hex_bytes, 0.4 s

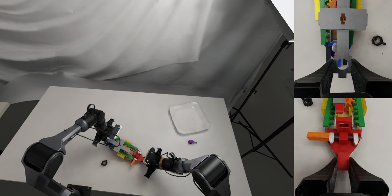R 12 890 282, -65 68 33, 45 0 89, 18. L -196 814 376, 9 99 -4, -42 0 -91, 30. Camera 919, 2 77 64, 100 -3 0

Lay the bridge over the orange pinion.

800800800800800800F7F8247C180F7DE7CB820D17
